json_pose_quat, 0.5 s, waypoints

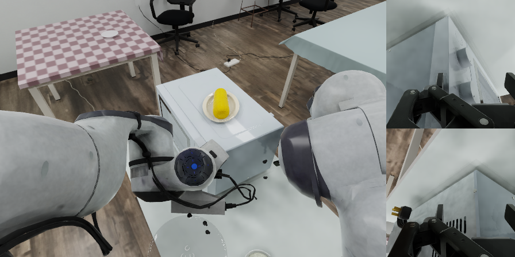R 595 -277 100, 30 57 -76, -92 39 -7, 82. L 444 28 186, 52 -1 -85, 3 100 0, 82. Camera 11 13 826, 71 4 -70, 3 -100 -3
{"right": {"position": [0.595, -0.277, 0.100], "rotation": [0.303, -0.528, 0.776, 0.163], "gripper": 0.082}, "left": {"position": [0.444, 0.028, 0.186], "rotation": [0.272, 0.015, 0.962, -0.002], "gripper": 0.082}}

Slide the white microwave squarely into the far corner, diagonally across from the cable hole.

{"right": {"position": [0.607, -0.271, 0.108], "rotation": [0.305, -0.525, 0.777, 0.166]}, "left": {"position": [0.441, 0.025, 0.185], "rotation": [0.272, 0.017, 0.962, -0.003]}}
